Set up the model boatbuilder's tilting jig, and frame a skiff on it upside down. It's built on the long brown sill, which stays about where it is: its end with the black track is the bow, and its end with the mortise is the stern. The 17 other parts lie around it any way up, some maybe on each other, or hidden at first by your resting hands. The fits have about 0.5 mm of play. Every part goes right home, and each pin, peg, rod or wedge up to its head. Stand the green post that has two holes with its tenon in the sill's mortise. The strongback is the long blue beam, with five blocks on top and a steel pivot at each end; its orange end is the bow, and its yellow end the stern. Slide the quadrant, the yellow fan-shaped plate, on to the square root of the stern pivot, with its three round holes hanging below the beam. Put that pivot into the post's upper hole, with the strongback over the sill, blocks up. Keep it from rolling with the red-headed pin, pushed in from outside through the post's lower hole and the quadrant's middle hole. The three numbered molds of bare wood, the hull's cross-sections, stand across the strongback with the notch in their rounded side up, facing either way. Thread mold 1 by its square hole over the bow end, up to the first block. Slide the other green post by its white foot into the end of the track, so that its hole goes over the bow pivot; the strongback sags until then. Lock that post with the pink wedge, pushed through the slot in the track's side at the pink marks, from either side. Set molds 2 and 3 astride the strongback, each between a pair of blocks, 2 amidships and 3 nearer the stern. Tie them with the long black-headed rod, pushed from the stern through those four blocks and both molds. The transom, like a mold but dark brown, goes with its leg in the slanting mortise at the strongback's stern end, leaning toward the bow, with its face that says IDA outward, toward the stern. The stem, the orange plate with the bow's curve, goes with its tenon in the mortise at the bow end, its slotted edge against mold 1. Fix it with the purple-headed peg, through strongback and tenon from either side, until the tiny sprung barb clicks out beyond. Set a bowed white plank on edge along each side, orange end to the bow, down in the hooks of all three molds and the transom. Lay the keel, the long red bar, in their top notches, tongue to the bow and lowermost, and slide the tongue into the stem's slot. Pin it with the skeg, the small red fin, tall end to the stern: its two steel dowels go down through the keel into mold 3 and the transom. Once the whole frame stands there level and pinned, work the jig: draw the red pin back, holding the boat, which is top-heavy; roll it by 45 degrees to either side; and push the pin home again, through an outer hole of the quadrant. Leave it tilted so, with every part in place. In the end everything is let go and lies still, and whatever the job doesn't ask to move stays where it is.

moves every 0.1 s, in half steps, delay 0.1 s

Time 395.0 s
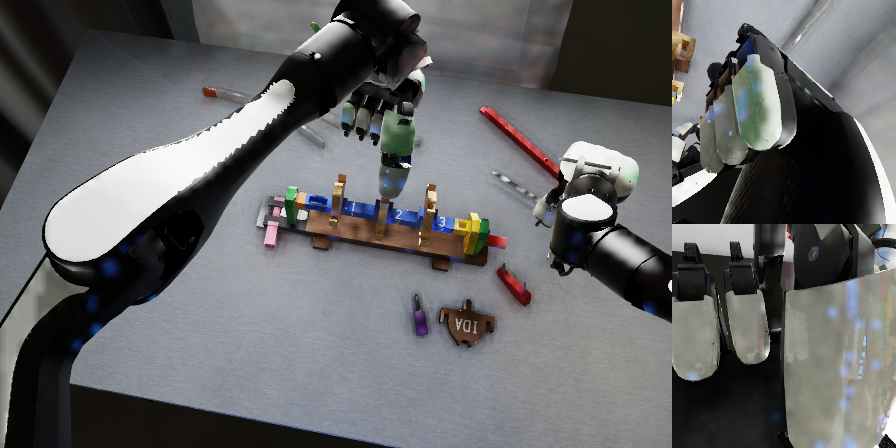C566 R580681335467589531430499429013 L516652335524574437513562578089

R503492504
R503492504
R503494504
R505494503
R503496504
R502496502
R500498502
hold
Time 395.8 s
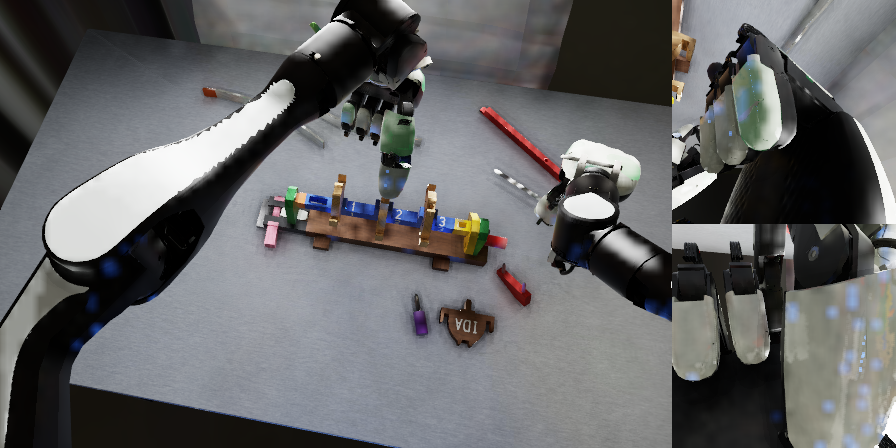C566 R580680335467589532430499429013 L516652335524574437513562578089

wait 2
R495488493501494504491
R489478484501488506491
R484460471504478509491
R480448459506470511491
R473436448509462513491
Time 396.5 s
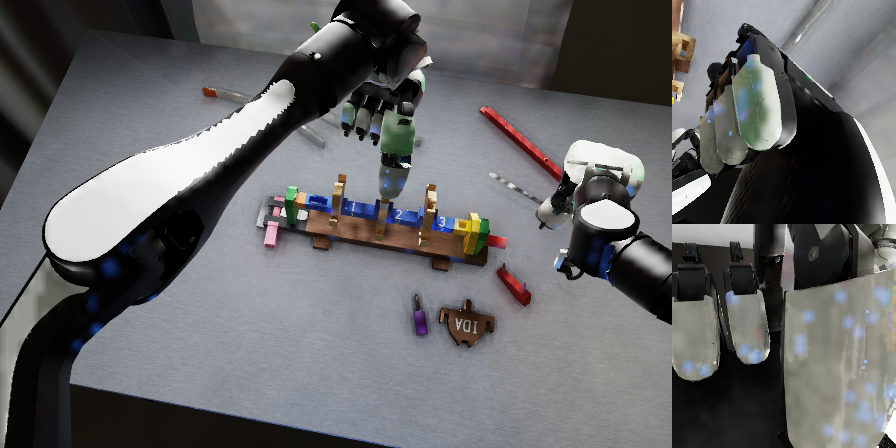C566 R577674330458586529440498420013 L516652335524574437513562578089

R465430440509458513491
R462452442507458503491
R459474449505458497491
R456500466500466492491
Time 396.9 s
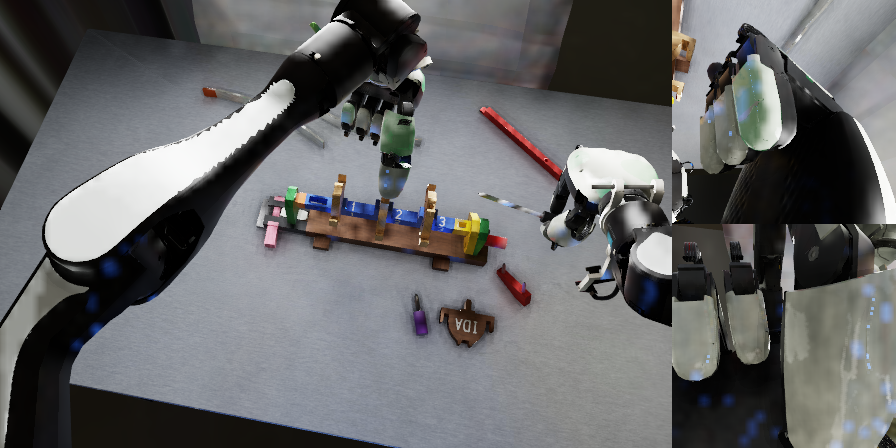C566 R569664320449584519467501405013 L516652335524574437513562578089

R455516478498476488491
R460512494499488494491
R461506500
R478504500
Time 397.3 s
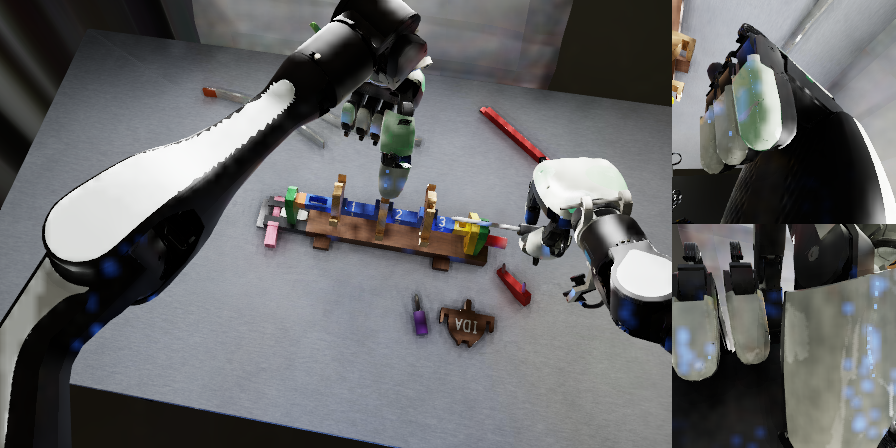C566 R562665319451586514475502403013 L516652335524574437513562578089

R490502502
hold
hold
hold
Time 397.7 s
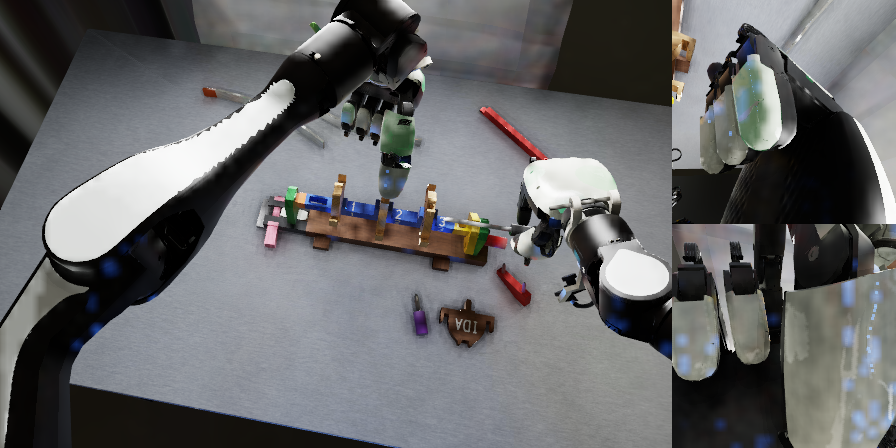C566 R561665319451586514476502403013 L516652335524574437513562578089

R494500501500502500491
R491500504
R491500504
R494500501
hold
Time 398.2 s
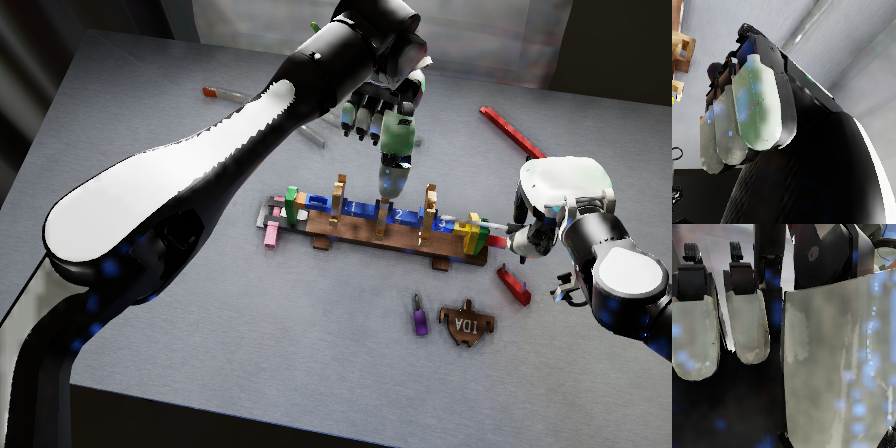C566 R560665319451586515475502403013 L516652335524574437513562578089

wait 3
R498500500
R496500501
R494500501
R494500499
R494500499
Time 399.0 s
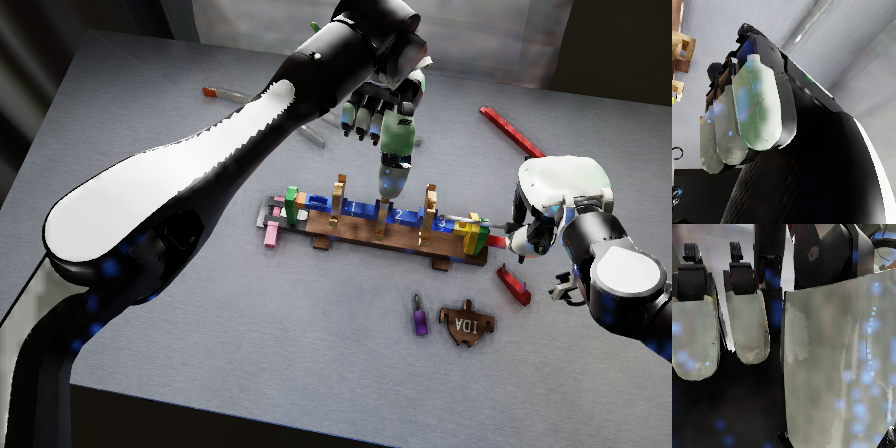C566 R559665319451586515474502403013 L516652335524574437513562578089

R492500500
R490500500
R484500501
R478500502
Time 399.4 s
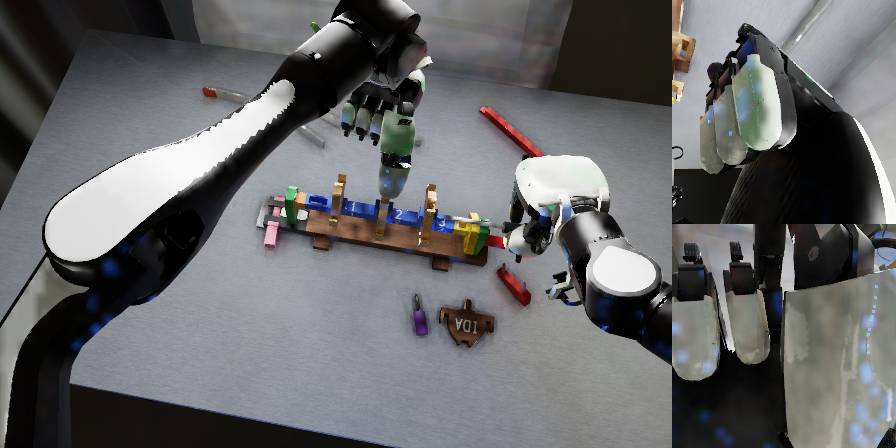C566 R558665320451586515474502403013 L516652335524574437513562578089

R484500501
R490500500
hold
hold
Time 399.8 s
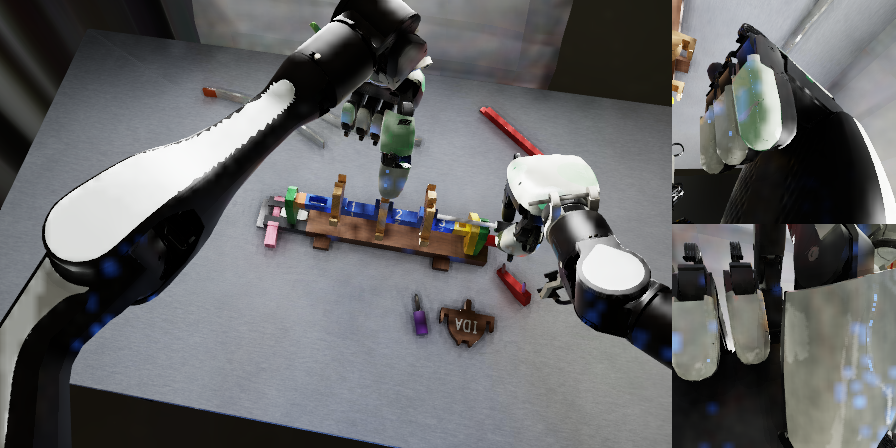C566 R556665320451586515474502403013 L516652335524574437513562578089

hold
R494500501
R490500502
R488500502
R488500502
R488500502
